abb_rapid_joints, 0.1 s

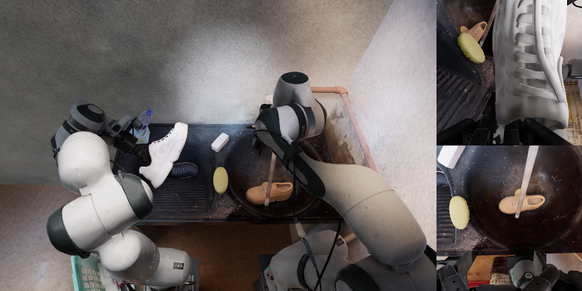R joints 21 -34 -8 -131 -3 93 19, 349 -178 289, -7 1 -100, -9 -100 -1, 89. L joints -7 -2 33 -118 -32 65 73, 349 253 246, -43 -76 -50, -49 -27 83, 13. Camera -132 36 1102, 55 -2 -84, -5 -100 -1
T_ROB_R: MoveAbsJ [20.7,-33.7,-7.6,-130.6,-2.6,93.3,19.2], vmax, fine, tool0;
T_ROB_R: g_MoveTo 89.2;
T_ROB_L: MoveAbsJ [-6.6,-1.6,32.7,-118.0,-31.8,65.4,72.6], vmax, fine, tool0;
T_ROB_L: g_MoveTo 13.4;

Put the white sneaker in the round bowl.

T_ROB_R: MoveAbsJ [20.7,-34.0,-7.7,-130.6,-2.7,93.2,19.1], vmax, fine, tool0;
T_ROB_L: g_MoveTo 0.0;
